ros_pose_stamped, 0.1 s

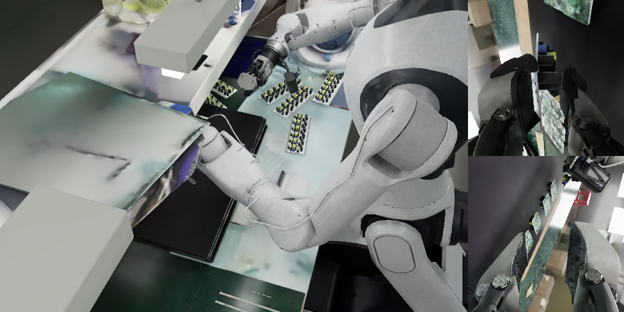R 420 -180 182, 29 88 -38, 12 36 93, 30. L 610 115 103, 84 -9 -54, -54 2 -84, 16. Camera 90 878 1044, 23 -66 -72, -94 -33 0
right_pose: {position: {x: 0.4197, y: -0.1800, z: 0.1817}, orientation: {x: 0.131, y: 0.819, z: 0.552, w: 0.087}}
right_gripper: {position: 0.0299}
left_pose: {position: {x: 0.6103, y: 0.1154, z: 0.1030}, orientation: {x: -0.597, y: 0.643, z: -0.363, w: 0.313}}
left_gripper: {position: 0.0161}

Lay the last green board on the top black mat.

right_gripper: {position: 0.0298}
left_pose: {position: {x: 0.6145, y: 0.1135, z: 0.0938}, orientation: {x: -0.606, y: 0.638, z: -0.354, w: 0.317}}
left_gripper: {position: 0.0000}
